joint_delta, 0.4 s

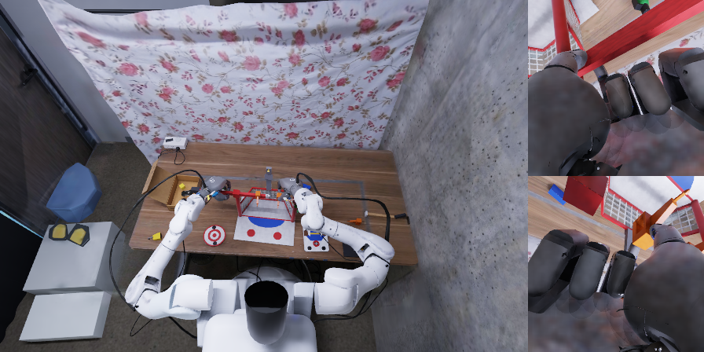R joints -15 -52 -52 -142 -36 -62 58, 505 -56 259, 0 25 -97, -99 13 3, 21, tips -38 -146 234, -39 -178 235, -13 -139 139, 5 -144 129, 24 -149 124. L joints 60 51 1 -130 34 11 -38, 527 187 235, 15 -26 -95, 99 8 13, 9, tips -50 159 220, -51 177 222, -25 148 130, -6 152 122, 13 163 111. Camera -184 -19 1426, 56 3 -82, 3 -100 -1

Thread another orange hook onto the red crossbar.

R526527460512479479504479 L500500500500500500500491t500500500i500499500m500500500
